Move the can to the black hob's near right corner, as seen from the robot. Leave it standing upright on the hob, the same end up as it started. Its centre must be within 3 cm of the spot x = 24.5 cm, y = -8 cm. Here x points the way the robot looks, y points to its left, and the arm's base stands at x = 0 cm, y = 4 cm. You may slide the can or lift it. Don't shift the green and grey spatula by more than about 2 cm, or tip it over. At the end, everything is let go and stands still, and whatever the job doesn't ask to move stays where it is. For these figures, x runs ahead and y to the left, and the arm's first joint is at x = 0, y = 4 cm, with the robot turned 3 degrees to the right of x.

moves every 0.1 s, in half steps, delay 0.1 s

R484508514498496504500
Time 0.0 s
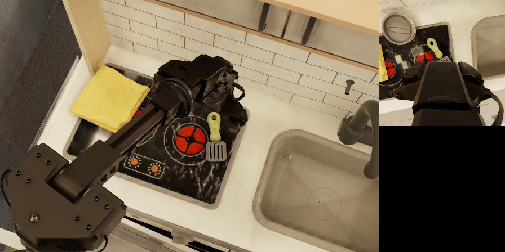C569 R514694331513599507414508550056

R473512527497494506500
R450528544495486509500
R436542559492482513500
R439552555490482515500
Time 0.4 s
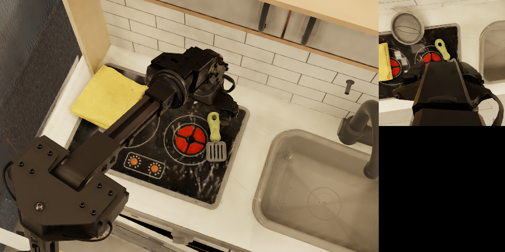C569 R509697336510599505410507543056

R444558547490484513500
R462548532493488509500
R473538521495492507500
R488518513498496504500
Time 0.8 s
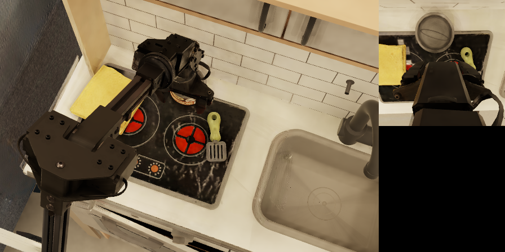C569 R500707343503600500406503535056

R497504508
R499498506
R499496506
R500496504
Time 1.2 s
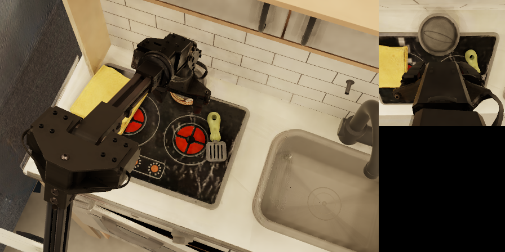C569 R499709344502600499406502534056

R500496504
hold
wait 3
R500516502
R498530502
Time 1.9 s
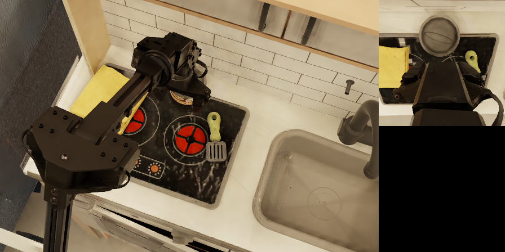C569 R499709345502600499406502534056

R500532500
R500528504
R501522506
R501520506
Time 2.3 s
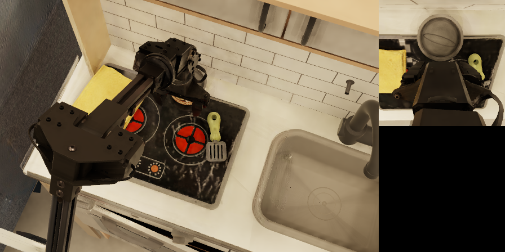C569 R499714345501600498406502534056

R503514506
R503510510
R504510513
R503506508
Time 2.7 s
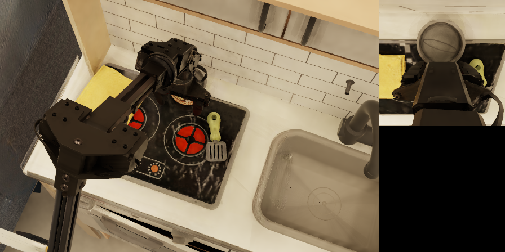C569 R500716347501600498406502534056

R501504504
R503502504
R503502504502500500495
R500502502502500500495
